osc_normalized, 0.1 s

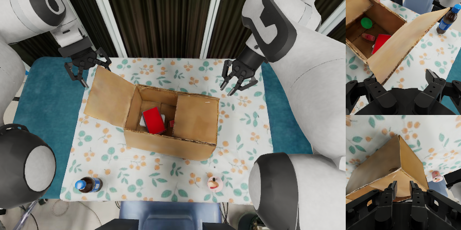R 595 -197 243, -45 40 -80, -69 -73 2, 26. L 611 280 248, -44 -29 -85, -55 84 0, 85. Camera 256 -13 839, 36 2 -93, 4 -100 -1

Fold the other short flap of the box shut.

[0.013, -0.013, -0.013, -0.007, -0.003, -0.046, 1.00, -0.009, -0.050, 0.016, 0.000, 0.000, 0.000, -1.00]
